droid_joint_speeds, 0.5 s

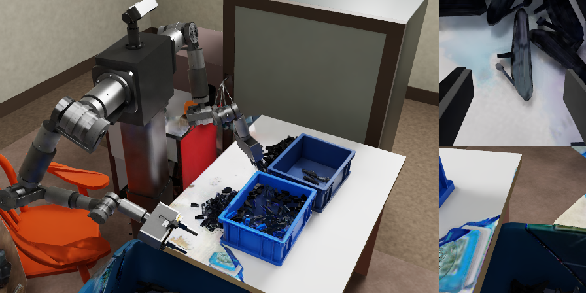R joints 62 -73 -76 -120 27 24 -7, 380 -422 154, 94 -1 -33, -1 -100 0, 80. L joints -104 -104 147 -100 16 118 -97, 440 166 81, 27 16 -95, 72 -69 8, 43. Camera 874 -1473 1332, -28 78 -56, 94 34 0

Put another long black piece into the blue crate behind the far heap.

[0.00, 0.00, 0.00, 0.00, 0.00, 0.00, 0.00, 0.00, -0.01, 0.03, 0.03, 0.00, -0.03, 0.00, -0.05, 0.45]
